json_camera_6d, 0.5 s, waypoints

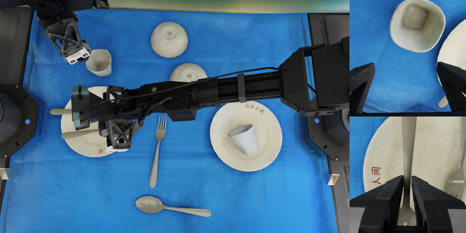R -186 32 609, -65 30 70, -16 -95 27, 7. L -239 -176 594, 6 19 98, 48 85 -20, 66. Camera 678, 2 -24 -97
{"right": {"position": [-0.186, 0.032, 0.609], "rotation": [-0.746, -0.064, -0.663, -0.157, -0.950, 0.268], "gripper": 0.007}, "left": {"position": [-0.239, -0.176, 0.594], "rotation": [0.874, -0.484, 0.045, 0.483, 0.853, -0.197], "gripper": 0.066}}

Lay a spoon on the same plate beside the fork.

{"right": {"position": [-0.236, 0.028, 0.621], "rotation": [-0.741, -0.163, -0.652, 0.006, -0.972, 0.237], "gripper": 0.000}, "left": {"position": [-0.239, -0.176, 0.594], "rotation": [0.874, -0.483, 0.045, 0.482, 0.854, -0.198], "gripper": 0.067}}
